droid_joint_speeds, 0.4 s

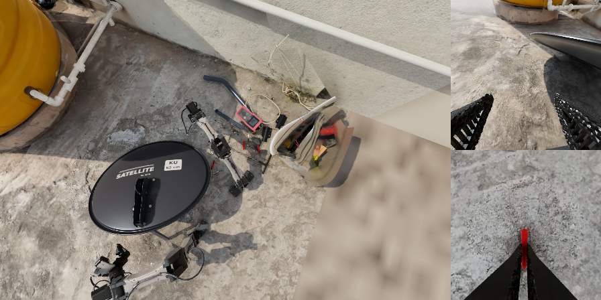R joints -13 146 125 -40 1 2, 592 -369 21, 47 -13 -87, -27 -96 0, 9. L joints 63 91 94 -61 50 47, 278 497 297, 83 -4 -55, -2 -100 4, 94. Camera 95 -166 1301, 12 -12 -99, -74 -68 0

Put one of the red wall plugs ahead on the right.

[0.00, 0.00, 0.00, 0.01, 0.01, 0.00, 1.00, 0.00, 0.00, 0.00, 0.00, 0.00, 0.00, 0.00]
